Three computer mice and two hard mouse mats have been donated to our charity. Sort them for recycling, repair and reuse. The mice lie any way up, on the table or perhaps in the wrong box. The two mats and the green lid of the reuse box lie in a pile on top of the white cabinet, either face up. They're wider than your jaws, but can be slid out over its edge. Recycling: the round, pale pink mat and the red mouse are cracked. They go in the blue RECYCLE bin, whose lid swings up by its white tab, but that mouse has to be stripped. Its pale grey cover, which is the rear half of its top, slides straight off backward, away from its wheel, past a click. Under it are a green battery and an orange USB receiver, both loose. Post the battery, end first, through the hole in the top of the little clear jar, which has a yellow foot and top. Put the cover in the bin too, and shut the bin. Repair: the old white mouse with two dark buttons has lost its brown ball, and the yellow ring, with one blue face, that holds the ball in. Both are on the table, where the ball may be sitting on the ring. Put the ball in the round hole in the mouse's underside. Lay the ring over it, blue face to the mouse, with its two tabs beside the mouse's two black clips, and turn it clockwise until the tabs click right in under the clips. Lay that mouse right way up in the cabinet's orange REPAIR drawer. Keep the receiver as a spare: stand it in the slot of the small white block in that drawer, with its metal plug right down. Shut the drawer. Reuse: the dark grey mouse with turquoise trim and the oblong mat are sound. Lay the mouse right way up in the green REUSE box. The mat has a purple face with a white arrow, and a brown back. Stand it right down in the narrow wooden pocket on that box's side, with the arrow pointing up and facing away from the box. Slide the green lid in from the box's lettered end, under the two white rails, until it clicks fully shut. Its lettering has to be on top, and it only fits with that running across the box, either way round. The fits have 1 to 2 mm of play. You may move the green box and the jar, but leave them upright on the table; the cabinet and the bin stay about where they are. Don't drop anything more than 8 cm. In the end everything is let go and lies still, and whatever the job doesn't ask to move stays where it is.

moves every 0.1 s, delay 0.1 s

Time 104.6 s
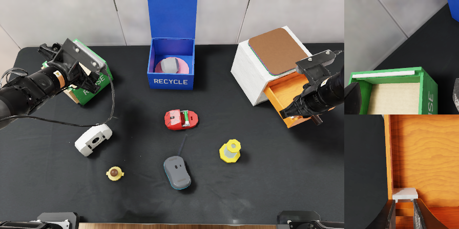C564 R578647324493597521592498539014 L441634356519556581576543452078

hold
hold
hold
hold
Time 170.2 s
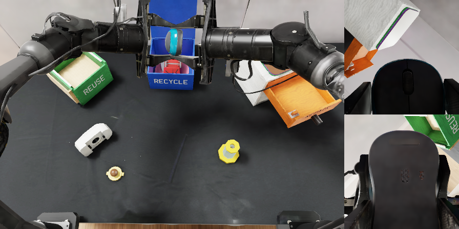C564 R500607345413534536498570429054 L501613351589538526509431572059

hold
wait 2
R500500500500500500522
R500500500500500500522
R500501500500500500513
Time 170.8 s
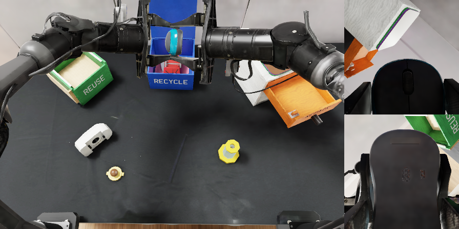C564 R500607345413534536498571429068 L501613351589538526509431572059

hold
L500498499
hold
hold
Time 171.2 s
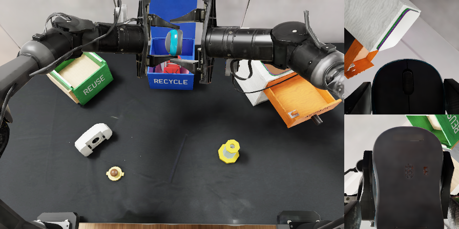C564 R500607345413533537497571429074 L501614351589538526509431572059

hold
R510498495
R521494491
R529490486
R532488483
R521492487 L493501502504502503490
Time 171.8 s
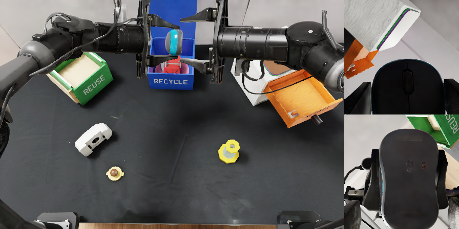C564 R508604343413533537496571430074 L501614351589538525509431572059

R510497491 L486503505509504507490
R503501495 L479506507515506511490
R501502496 L474506510519507513490
R500501496 L472506510520509514490
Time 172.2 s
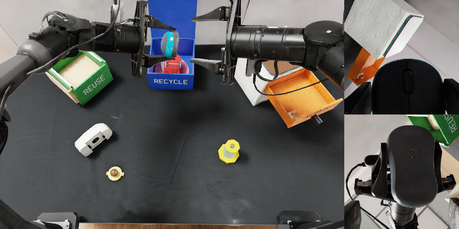C564 R511603342413533537497571430074 L497616352587543526517426565059

R500501496 L472505510520510515490
R500501497 L471506510520510515490
R500500498 L471508510519510516490
L470509510518510516490
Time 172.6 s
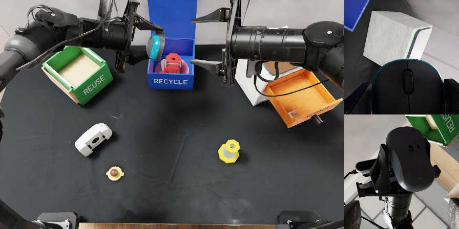C564 R511603341413533537497571429074 L488618355582551528535418547059

L470509510518511516490
L469510511517511516490
L468511511517511517490
L467512511516511517490
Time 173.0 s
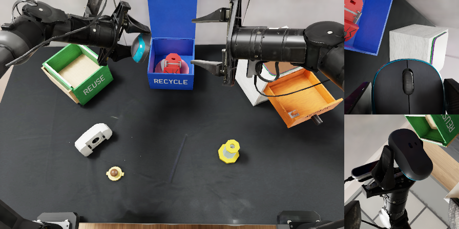C564 R511603341413533537497571429074 L479620358575558530553419525059

L467513511516512517490
L467513512515512517490
L466514512515512517490
L466514511514512518490
